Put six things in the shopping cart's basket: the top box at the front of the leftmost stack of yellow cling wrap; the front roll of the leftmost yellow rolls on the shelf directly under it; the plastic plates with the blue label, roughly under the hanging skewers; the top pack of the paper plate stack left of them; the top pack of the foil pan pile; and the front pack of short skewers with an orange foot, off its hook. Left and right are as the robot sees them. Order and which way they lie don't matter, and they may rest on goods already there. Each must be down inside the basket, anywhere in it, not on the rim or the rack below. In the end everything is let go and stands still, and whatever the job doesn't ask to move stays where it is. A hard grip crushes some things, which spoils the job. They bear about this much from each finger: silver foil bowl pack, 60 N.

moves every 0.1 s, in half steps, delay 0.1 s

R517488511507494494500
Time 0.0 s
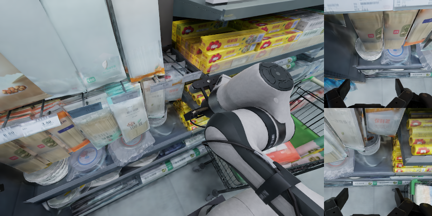C546 R539615347479587545591501541089e590570203 L376614271479586546591500541089e457570142

R534474523512488488500
R556458538518484483500
R562452543519480480500
R577444554526476474500
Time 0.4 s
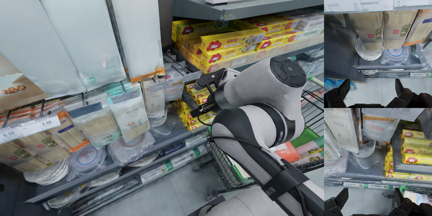C546 R548608353483583553585485550089e590570204 L376614271479586546591500541089e457570142

R586438559527472470500
R592432564530472469500
R592432566530472469500
R587432566530470469500
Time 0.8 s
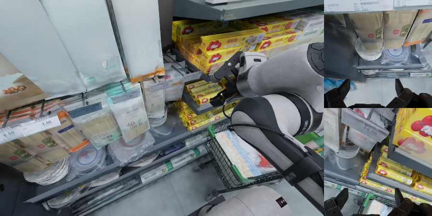C546 R567593366489573567567455560089e593569206 L376614271479586546591500541089e457570142

R588434565530470469500
R590430565530470469500
R588432565530470469500
R588432565529468471500
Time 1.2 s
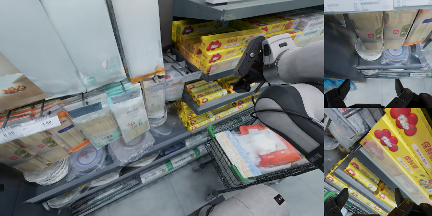C546 R585579379488559580540429558089e602569212 L376614271479586546591500541089e457570142

R587432566529468471500
R589432567530470469495
R586430564530470469495
R576440553526474474500
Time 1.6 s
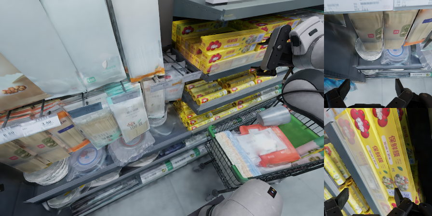C546 R603565392482544588509412546084e615574222 L376614271479586546591500541089e457570142

R563450546521476481500
R548462535518482483500
R542466530514486486500
R522484515508494492500
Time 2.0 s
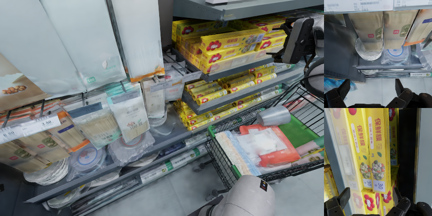C546 R615556400474534590492406533084e626580231 L376614271479586546591500541089e457570142

R507496505
hold
hold
hold
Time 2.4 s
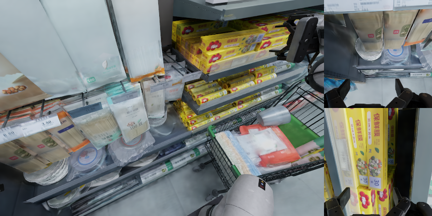C546 R616556400474534590491406533084e628581234 L376614271479586546591500541089e457570142

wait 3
R496508520496496498494
R492514540493490497494
R485522572488484497485
R485522589488482497490
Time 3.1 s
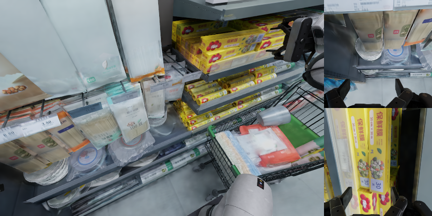C546 R613559407470538587487408536075e629580241 L376614271479586546591500541089e457570142

R487518579493488497492
R486508559496494498500
R495516524
R499524508
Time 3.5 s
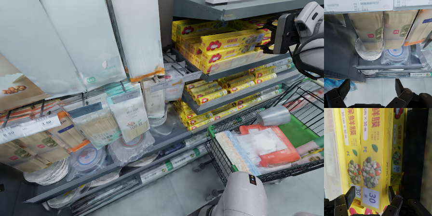C546 R610562420466543584484410540067e631579254 L376614271479586546591500541089e457570142

R502518501
R500508500
R500504500
R500504500
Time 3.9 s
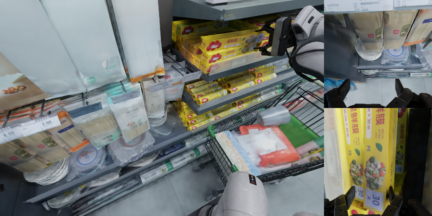C546 R611564420466542584484409539067e631579254 L376614271479586546591500541089e457570142

R500504500
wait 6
R501504492
R504504486
R506504481
R507504479
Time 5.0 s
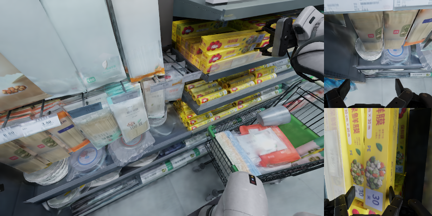C546 R612564418465542584484409539067e632580253 L376614271479586546591500541089e457570142

R505506478
R504506480
R504506480
R504506480
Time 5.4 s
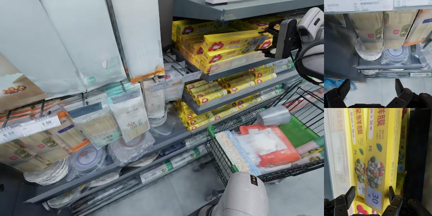C546 R613564415465542584484409539068e632581250 L376614271479586546591500541089e457570142

R502500484
R502494486
R499486491
R500480494
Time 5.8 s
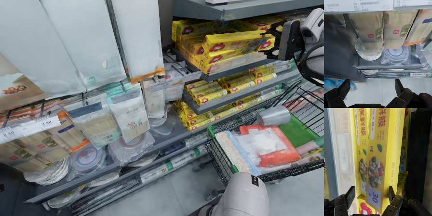C546 R613565413465543583483410540067e632582248 L376614271479586546591500541089e457570142

R506474490506502502506
R509472482509502504506
R513472473513500505515
R514474467515500506510
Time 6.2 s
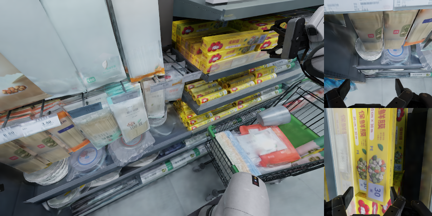C546 R615561410465539585485408536076e633583246 L376614271479586546591500541089e457570142

R511482479511502505508
R501488492506502502500
R497490501
R501486503
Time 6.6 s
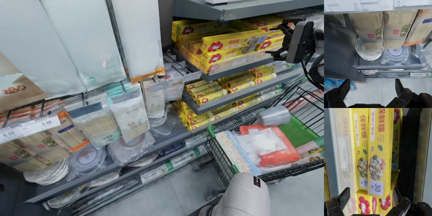C546 R615560407464535586487406532084e634586242 L376614271479586546591500541089e457570142

R504488500
R503490499
R502494501
R502496501
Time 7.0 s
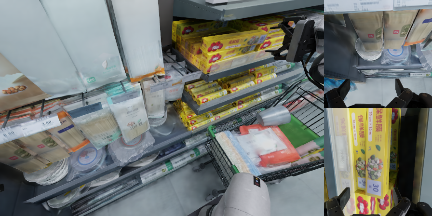C546 R616559407464534587487406532084e634586243 L376614271479586546591500541089e457570142

hold
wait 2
R493500512509500504500
R487502525517502507500
R476510548524502510500
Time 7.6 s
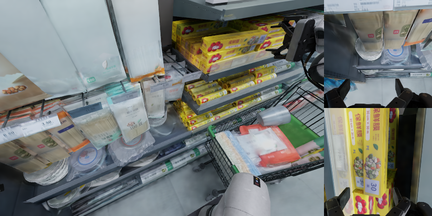C546 R615558409464529589490404527084e634587245 L376614271479586546591500541089e457570142

R473514560525502508500
R476510559516500504500
R480508548
R495500524498500499460
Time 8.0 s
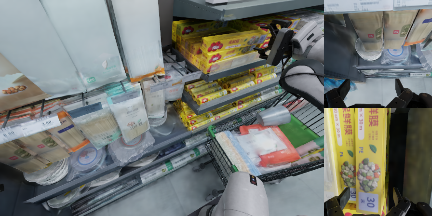C546 R610561420463517591494401516084e637589251 L376614271479586546591500541089e457570142

R500500506500502500460
R501504498500500500460
R501504498500500500460
R498500499500500500460
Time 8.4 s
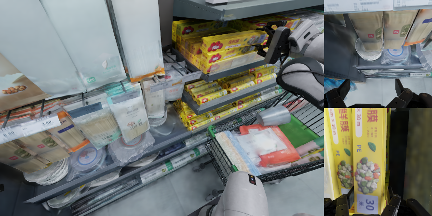C546 R610561421464518592494402517053e636588253 L376614271479586546591500541089e457570142

R497498501500500500460
R502490494498500499460
R505482487494500498460
R509478482493500497460
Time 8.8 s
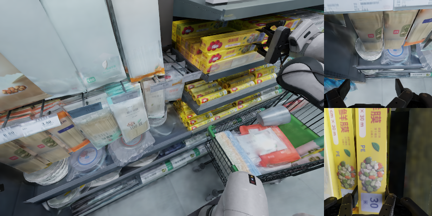C546 R610559420464519591493402518050e636588253 L376614271479586546591500541089e457570142

R509480482492500499490
R503490493
R501496498
hold
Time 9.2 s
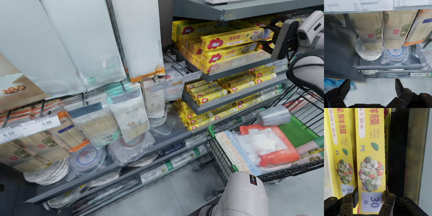C546 R611557418464523591492403521049e635586250 L376614271479586546591500541089e457570142

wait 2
R513500484501508503490
R527502466500514504490
R551506430499528508490
R561508406498536510490
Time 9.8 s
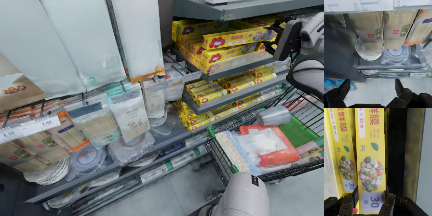C546 R617557412472521594498402521049e630583241 L376614271479586546591500541089e457570142

R572508389497544512490
R572514385496546514490
R579522388495544513490
R577538391492542514490
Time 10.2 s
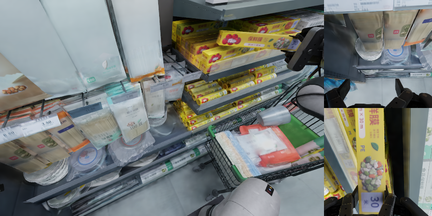C546 R633559389501522598514403522049e614574220 L376614271479586546591500541089e457570142

R575564408488536514490
R570580419483532515490
R561604441479522515490
R557610452479518515490
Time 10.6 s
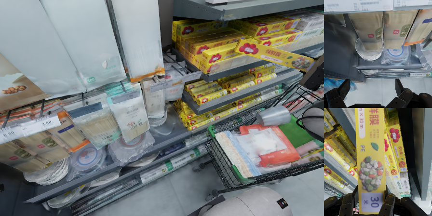C546 R649576372520535592530409528049e598570208 L376614271479586546591500541089e457570142

R555620462477514514490
R554620464478512512490
R552618463477512514490
R552620463477514514490
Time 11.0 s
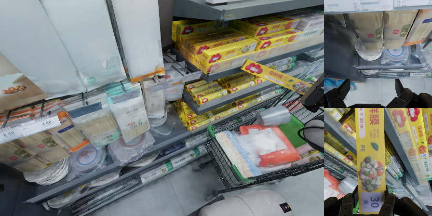C546 R660601364524552582544419539049e594568208 L376614271479586546591500541089e457570142

R552622463475514513490
R551620465475516513490
R547622465474518515490
R546622467474518515490
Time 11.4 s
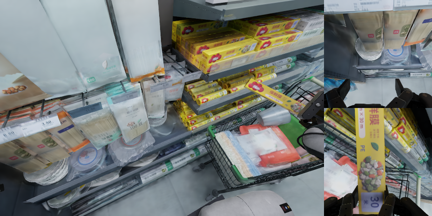C546 R670628355526569568557433547049e594562216 L376614271479586546591500541089e457570142

R539624469472520515490
R538624466472522516490
R532626465469526517490
R526628468469530517490
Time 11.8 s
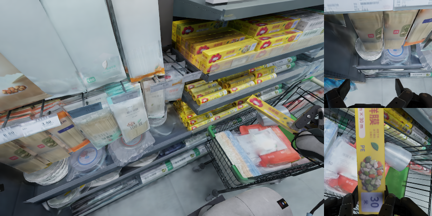C546 R677654347525585547572451549049e596554233 L376614271479586546591500541089e457570142

R517630468467532517490
R510622472468532515490
R507576483479520509490
R502584479481520509490
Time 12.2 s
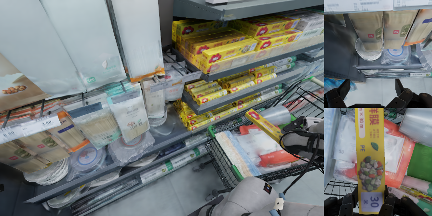C546 R678677342523595523586469541049e602552254 L376614271479586546591500541089e457570142

R495614465475528513490
R468640474475522513490
R459624489484516508490
R452598485495508502490
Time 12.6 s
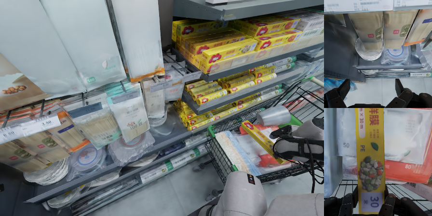C546 R672701336516599505594483530048e612558261 L376614271479586546591500541089e457570142

R446586490
R458570498
R477562497
R498552499
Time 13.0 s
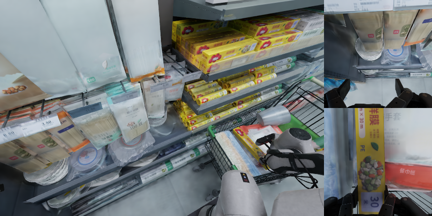C546 R663716335516599505594483529049e620565265 L376614271479586546591500541089e457570142

R503552499
R502530501500500500519
R501510503500500500519e514514488
R501498503501500498519e505506487
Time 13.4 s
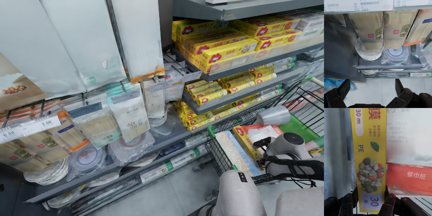C546 R663723335516599505594483529055e624570266 L376614271479586546591500541089e457570142

R502500496498500499513
R502504496
hold
hold
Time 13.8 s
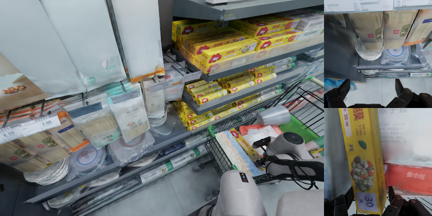C546 R663723335516599505594483529068e625570265 L376614271479586546591500541089e457570142

hold
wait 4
R499480497
R497460497
R488424497501496498500
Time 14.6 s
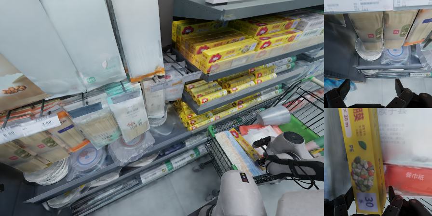C546 R663720335516599505594483529068e622567264 L376614271479586546591500541089e457570142

R480404501500494500500
R468394526501476498500
R459394546501460498500
R449404565503452497500e437458480
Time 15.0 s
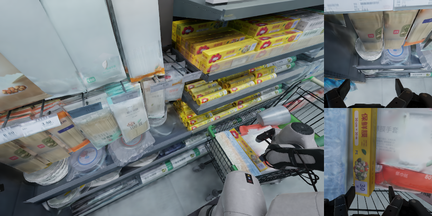C546 R658699341518598509587480545068e609556261 L376614271479586546591500541089e457570142

R449410565503446497500e451470473
R445414566507446499500
R438416565509446499500
R429416566512444498500
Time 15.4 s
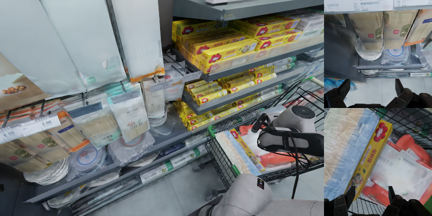C546 R647680357515597521561475575068e602552254 L376614271479586546591500541089e457570142

R426420564511446500500
R421420560513446501500
R418422561513446501500
R416422562515446500500
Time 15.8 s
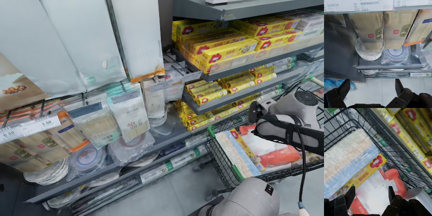C546 R631662371505594535527465590068e606556243 L376614271479586546591500541089e457570142

R416424561514446502500
R410426565514446502500
R410428565514446504500
R407436568514446502500
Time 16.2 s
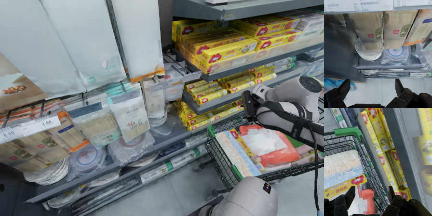C546 R614646384489589545490454588068e616564240 L376614271479586546591500541089e457570142

R404442569513446501500
R409468564511454500508
R417490559508462501508
R430524549506474500515
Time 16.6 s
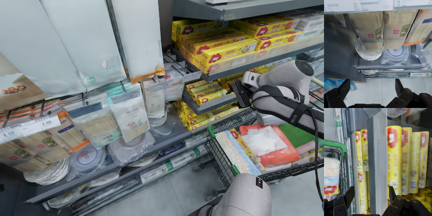C546 R596637397474585546461447575076e624570249 L376614271479586546591500541089e457570142

R437542543504482500508
R451544534503488497511
R461536525501490498500
R484518513
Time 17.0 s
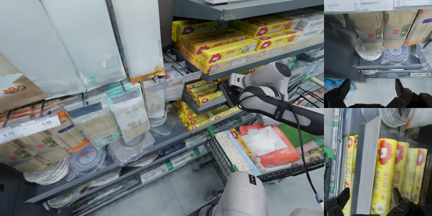C546 R585644404470584545453445570089e627572258 L376614271479586546591500541089e457570142

R494510504
hold
R496504498
R496504498
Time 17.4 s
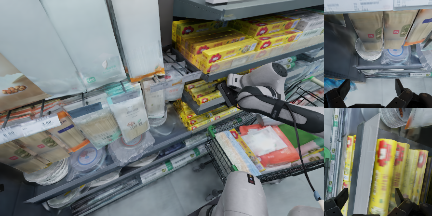C546 R585645405469584545453446569089e627572260 L376614271479586546591500541089e457570142

R496504498
R496504498
hold
hold
hold
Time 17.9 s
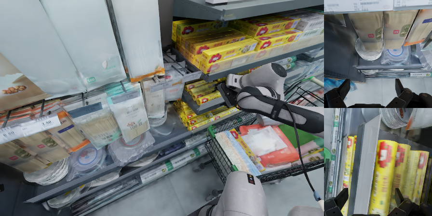C546 R584645405469584545453446569089e627572261 L376614271479586546591500541089e457570142

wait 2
R493510501
R486520503
R485526505
R490526504
R497524501
